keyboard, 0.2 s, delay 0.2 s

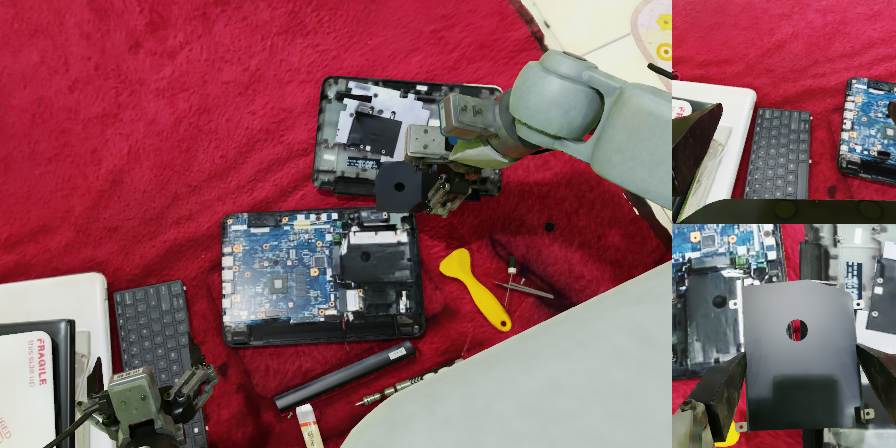R 103 1105 352, -44 90 -3, -1 3 100, 71. L -214 966 120, -22 58 78, 96 -1 28, 101. Camera 1192, 0 97 26, 100 0 0

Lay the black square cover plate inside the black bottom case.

R> d9 f2 w18 e1 x4
